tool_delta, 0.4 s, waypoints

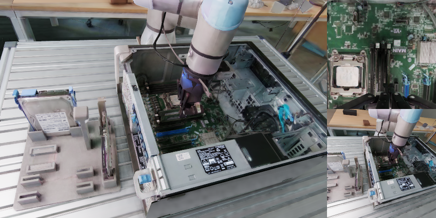R 125 435 366, 1 100 0, 30 0 -95, 2. Camera 496, 12 75 65, 99 -15 0

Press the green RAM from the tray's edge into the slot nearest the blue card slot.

R500500504500500500498
